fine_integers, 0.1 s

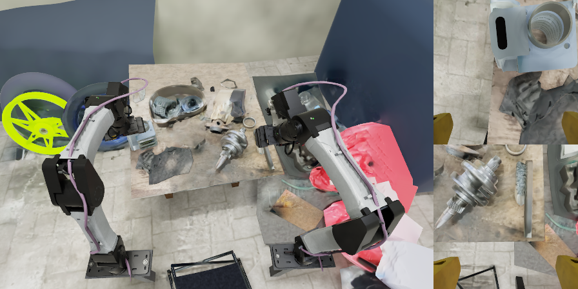R 318 -210 265, 48 8 -88, 14 -99 -1, 74. L 423 306 170, 30 11 -95, 28 -96 -3, 85. Camera -130 0 903, 56 -3 -83, -4 -100 1
31843,-20976,26451,-29914,-2036,-7683,7409,42306,30634,16975,-30024,-4180,-4926,8495

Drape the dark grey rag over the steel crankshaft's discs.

33137,-18385,25405,-29943,-1817,-7869,6842,42250,31828,20601,-30106,-2843,-6879,9134
